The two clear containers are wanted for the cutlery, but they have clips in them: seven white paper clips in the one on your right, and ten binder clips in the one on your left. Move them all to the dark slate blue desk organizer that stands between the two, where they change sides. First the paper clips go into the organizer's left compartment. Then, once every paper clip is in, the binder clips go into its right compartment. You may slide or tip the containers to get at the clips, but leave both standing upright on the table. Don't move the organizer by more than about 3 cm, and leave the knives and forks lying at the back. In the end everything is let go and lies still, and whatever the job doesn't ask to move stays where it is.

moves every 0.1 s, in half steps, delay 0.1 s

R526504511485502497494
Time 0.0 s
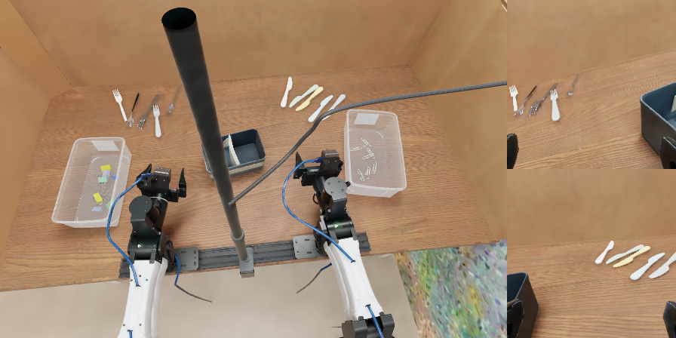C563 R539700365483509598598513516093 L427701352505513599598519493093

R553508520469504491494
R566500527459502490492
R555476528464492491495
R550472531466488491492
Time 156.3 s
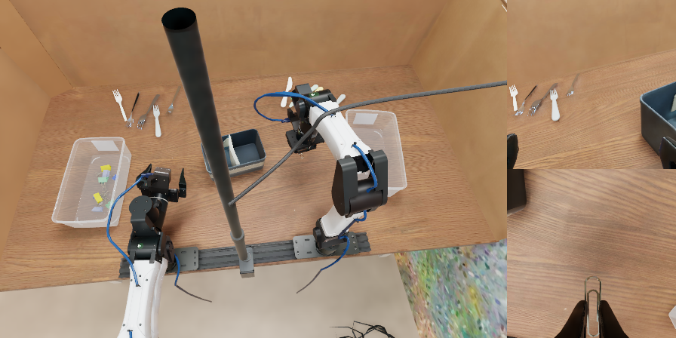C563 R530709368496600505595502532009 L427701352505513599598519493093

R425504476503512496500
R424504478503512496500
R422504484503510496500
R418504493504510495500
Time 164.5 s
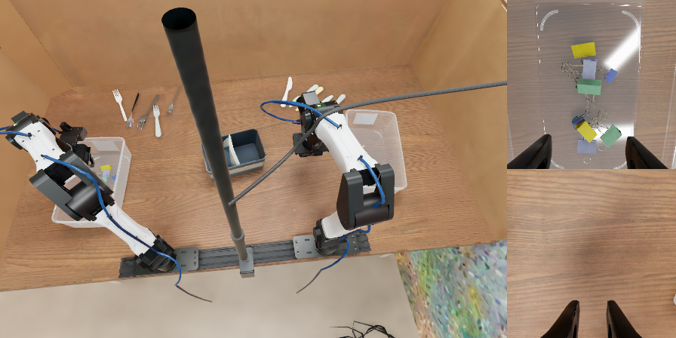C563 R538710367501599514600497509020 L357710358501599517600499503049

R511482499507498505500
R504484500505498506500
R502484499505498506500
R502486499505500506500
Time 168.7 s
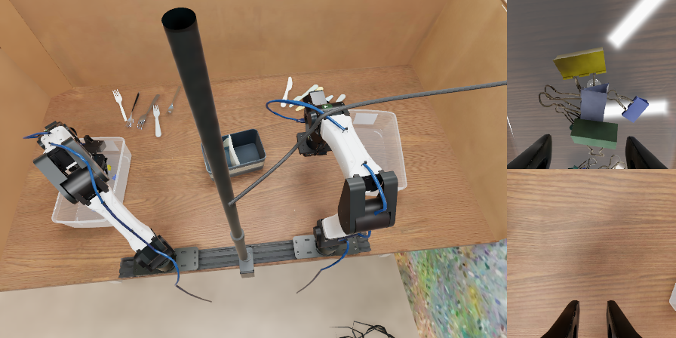C563 R539708367499599517600500509020 L355738361501600498600499499049

L503518496499512498500
L500504500500510500500
L500498500500508500500
L500498500500506500500
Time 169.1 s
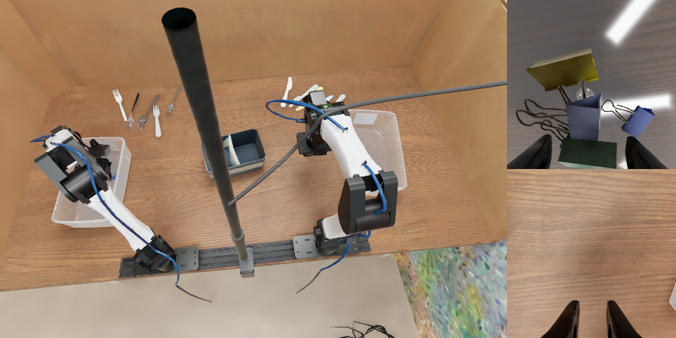C563 R539708367499599517600500509020 L356742361502600497600498494049

L500498500500506500495
L500498500500506500495
L500498500500504500492
L500498500500504500492
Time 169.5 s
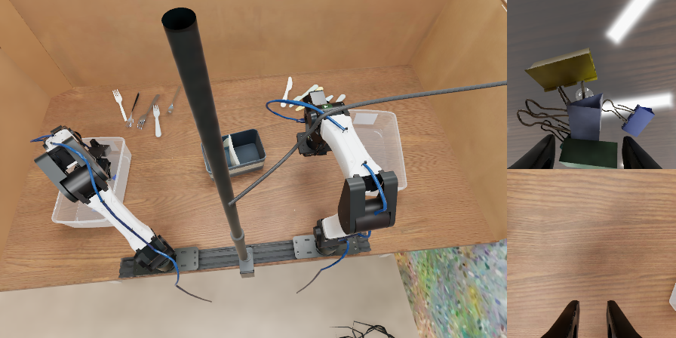C563 R539708367499599517600500509020 L356742361502600497600498492043

L500498500500502500492
L498498501500500500492
L498498501500500500492
L498498501500500500492
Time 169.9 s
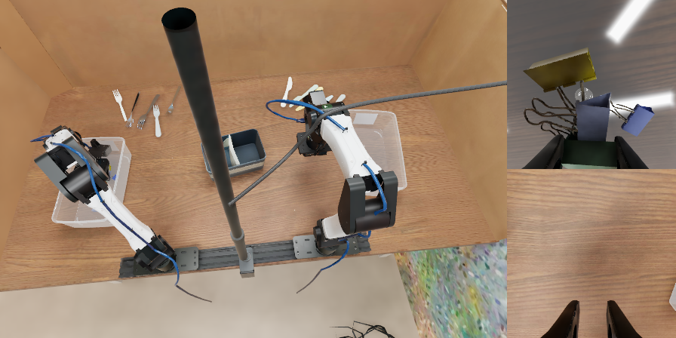C563 R539708367499599517600500509020 L356742361502600497600498491034

L498498501500500500495
L498498501501500502495
L499486503501500502506
L500474500
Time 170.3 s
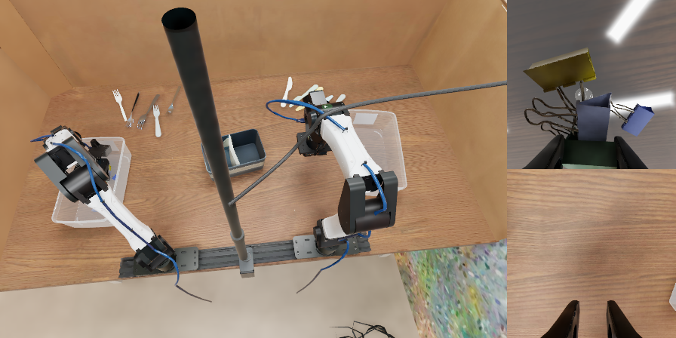C563 R539708367499599517600500509020 L356742361502600497600498491033

L497430504
L491386509506498504500
L481352521520498508500
L479334524531498511500
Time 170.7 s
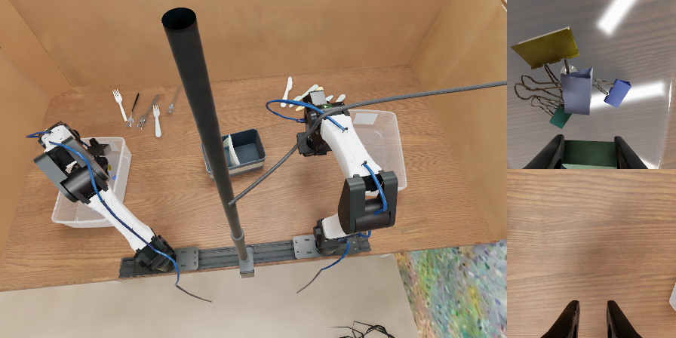C563 R539708367499599517600500509020 L358735358506599491599493491033

L484368522530500510500
L487410518524500508500
L491452509515498503500
L492468502510496502500
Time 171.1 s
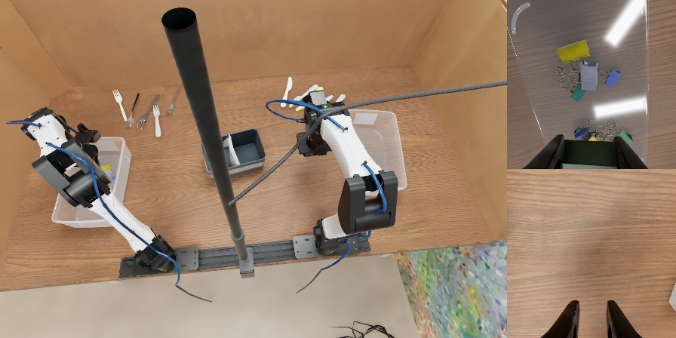C563 R539708367499599517600500509020 L357720361503600500599497489033

L490468503511496503500
L488468504511496503500
L488468504511496503500
L490470503511496503500
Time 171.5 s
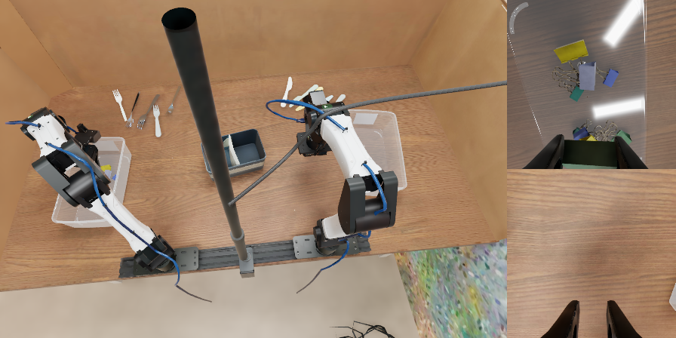C563 R539708367499599517600500509020 L357720361504600501599497489033

L495474503509498504500
L497480504506500504500
L501492502
hold
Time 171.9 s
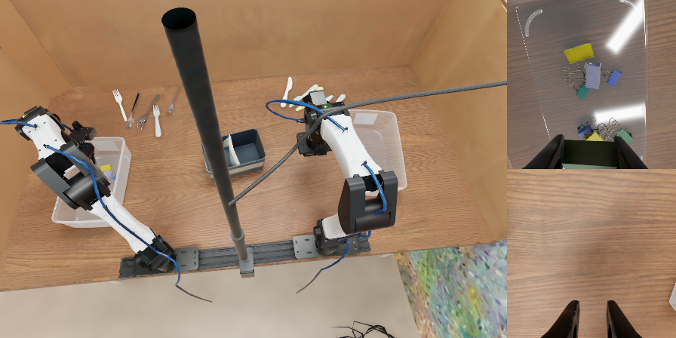C563 R539708367499599517600500509020 L356716362502600505600499491033

hold
L501504497
hold
hold
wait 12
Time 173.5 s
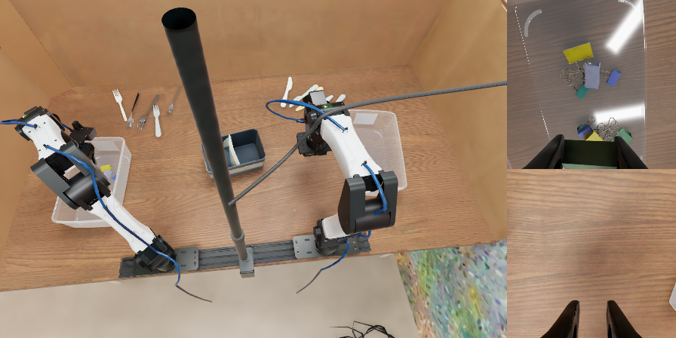C563 R539708367499599517600500509020 L356716362502600505600498490033

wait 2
L509472500
L518446500
L539436502501498502500
L552432514506494508500
L573450514506492508500
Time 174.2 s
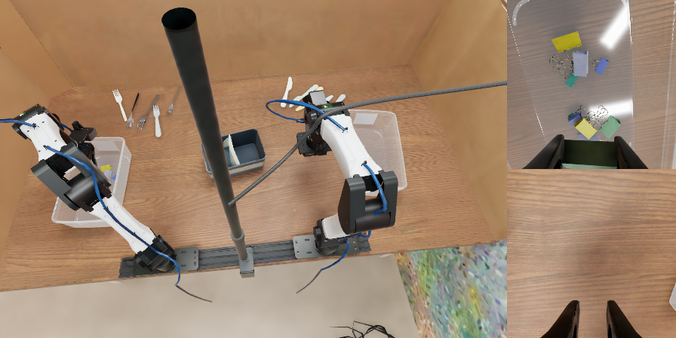C563 R539708367499599517600500509020 L360712359504600503599496491033

L590476505502490504500
L594496499497488499500
L588502500498486501500
L586500501501486502500
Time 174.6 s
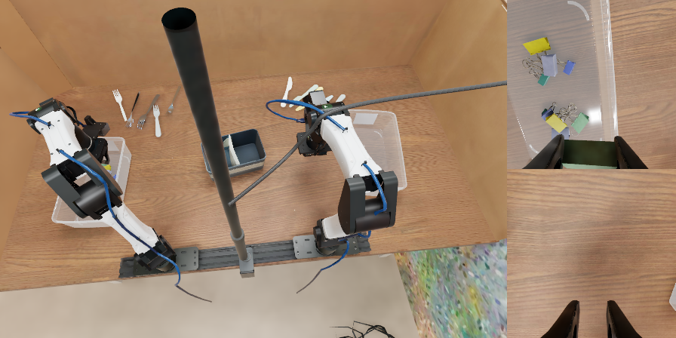C563 R539708367499599517600500509020 L374707359503600504600498492033

L586498501501486502500
L584498502501486502500
L586500501501486502500
L585502499499484503500
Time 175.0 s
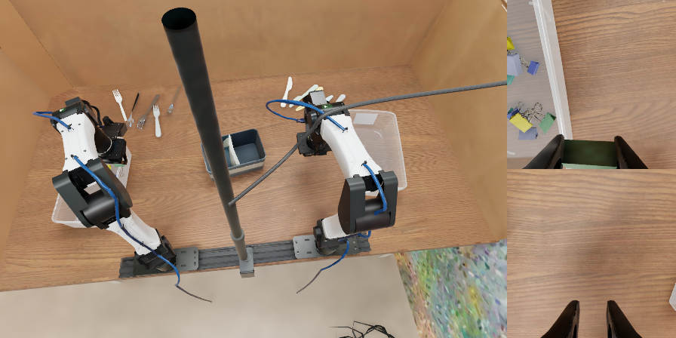C563 R539708367499599517600500509020 L389707358503600505600498495033

L585500499499484503500
L584500502499484503500
L583500500499484503500
L583502500501482502500
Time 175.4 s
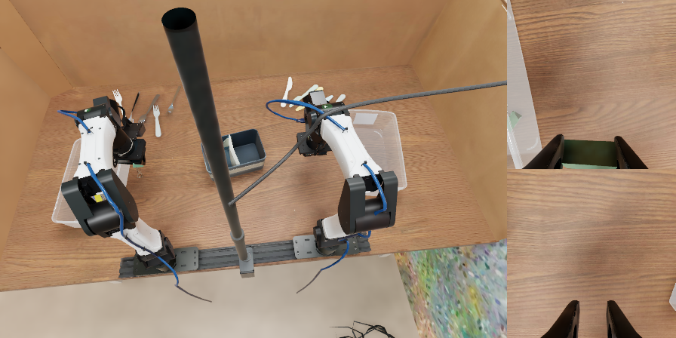C563 R539708367499599517600500509020 L404706358503600505600497497033

L582502498501482502500
L582502498501482502500
L582502498500482504500
L585502499500482504500
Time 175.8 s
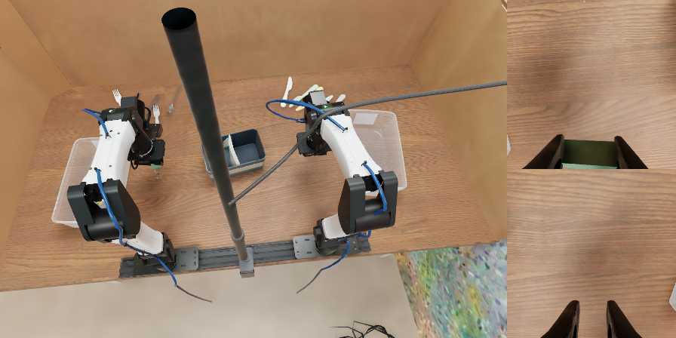C563 R539708367499599517600500509020 L418706357503600506600497500033

L582502498500480504500
L582502498502480504500
L581502496502480504500
L581502496502480504500
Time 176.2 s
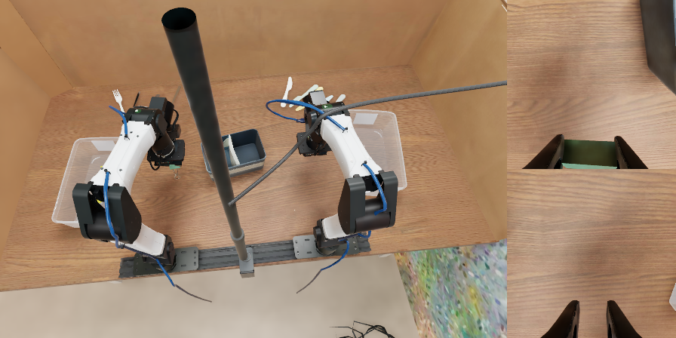C563 R539708367499599517600500509020 L433706356502600506600498504033

L581502501502480504500
L583502504502480504500
L584502511502480504500
L586502519502480504500
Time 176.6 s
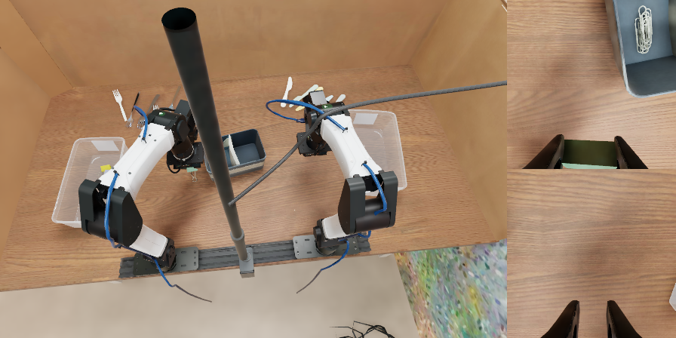C563 R539708367499599517600500509020 L447706354501600506600498508033

L589500524502480504500
L589500524502482504500
L588502527503482505500
L585504530503482505500
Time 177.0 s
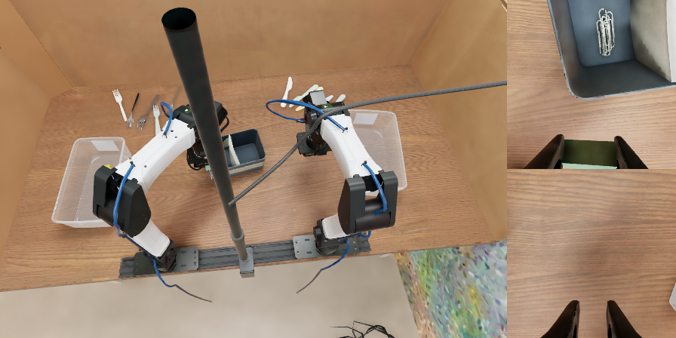C563 R539708367499599517600500509020 L459706355501600506599498512033

L584504533501484506500
L578506543501484506500
L575508554503486505500
L561510570503486505500
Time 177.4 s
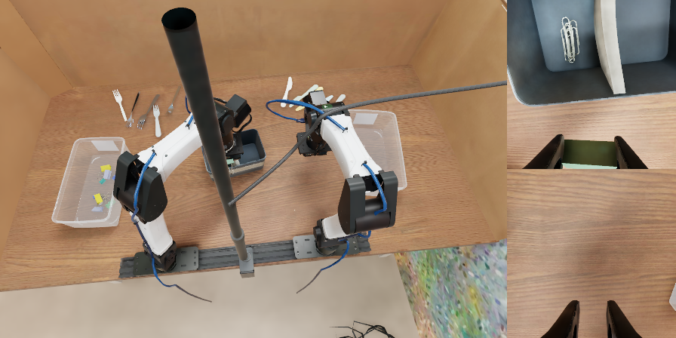C563 R539708367499599517600500509020 L475706361501600507598498517033

L547512579503486505500
L540514583503488505500
L534516579503490505500
L525516570503492505500
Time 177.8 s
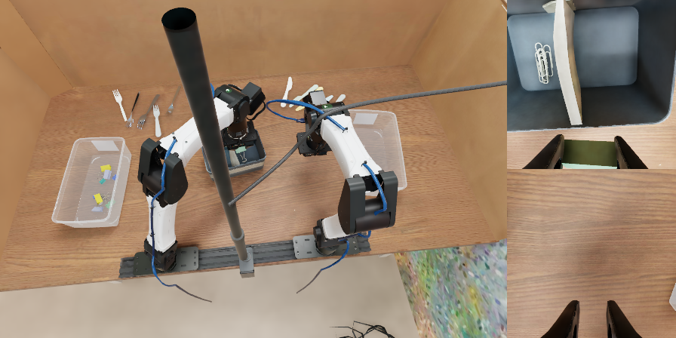C563 R539708367499599517600500509019 L483706372501600508598498521033

L514516562505492504500
L510516554505492504500
L509516545503494505500
L508518538501494506500
